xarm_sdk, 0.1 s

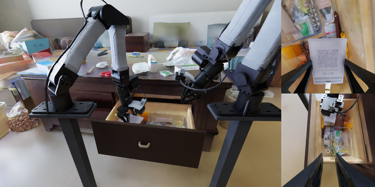R 144 -145 494, 7 56 -82, 99 -13 0, 33. L 198 102 341, -6 -21 -98, -91 41 -3, 77. Camera -408 1 801, 89 7 -45, 6 -100 -3
right.set_servo_cartesian([143.7, -145.4, 494.2, -179.7, -34.6, 82.4])
right.set_gripper_position(283)
left.set_servo_cartesian([198.4, 101.9, 340.9, -178.1, -12.4, -114.4])
left.set_gripper_position(668)

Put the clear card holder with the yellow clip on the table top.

right.set_servo_cartesian([143.6, -145.2, 494.2, -179.7, -34.6, 82.4])
right.set_gripper_position(289)
left.set_servo_cartesian([196.7, 106.6, 407.8, -177.7, -12.7, -114.5])
left.set_gripper_position(570)
